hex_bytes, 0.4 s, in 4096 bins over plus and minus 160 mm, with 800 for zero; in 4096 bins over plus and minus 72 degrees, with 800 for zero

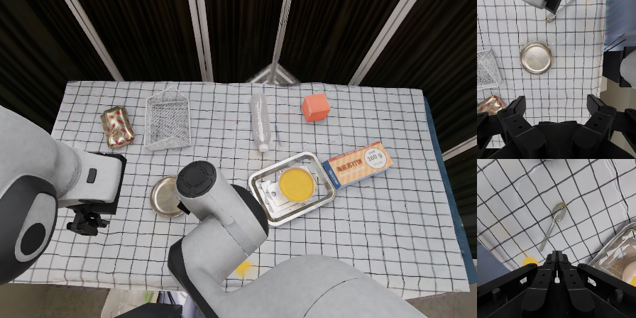R -23 734 102, 13 99 -8, 54 0 84, 1. L -260 539 121, -1 100 3, -5 3 -100, 85. Camera 857, 1 93 37, 100 -1 0

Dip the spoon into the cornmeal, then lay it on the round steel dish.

81C71E9E582F88499F830800800800800800800005
